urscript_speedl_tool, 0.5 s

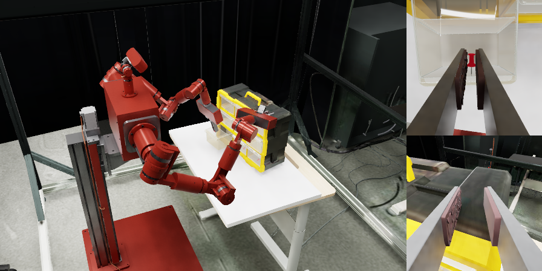R 308 937 1544, 57 31 76, 80 0 -60, 22. L 65 1131 1713, 26 96 15, 54 -2 -84, 7. Camera 1263, 0 56 83, 100 0 0

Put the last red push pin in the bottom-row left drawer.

speedl(in_tool([0.000, 0.000, 0.000, 0.00, 0.00, 0.00]), a=5) # right
rq_move(194) # right
speedl(in_tool([-0.008, -0.001, 0.143, 0.00, -0.02, -0.01]), a=5) # left
rq_move(243) # left
